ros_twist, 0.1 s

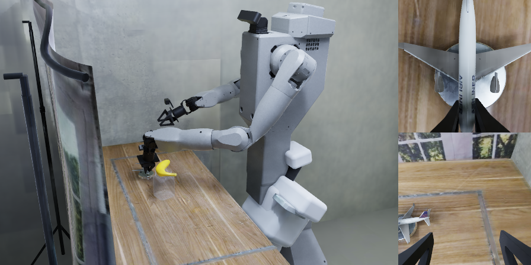R 489 -364 227, 90 -8 -44, -9 -100 0, 69. L 626 -150 41, 4 -34 -94, -100 -8 -1, 15. Camera 1013 1698 936, -32 -88 -34, -94 34 0

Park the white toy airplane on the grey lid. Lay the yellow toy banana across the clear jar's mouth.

right_twist: {linear: {x: 0.000, y: 0.000, z: 0.000}, angular: {x: 0.00, y: 0.00, z: 0.00}}
right_gripper: {position: 0.070}
left_twist: {linear: {x: -0.020, y: -0.005, z: -0.019}, angular: {x: 0.03, y: 0.01, z: -0.06}}
left_gripper: {position: 0.000}
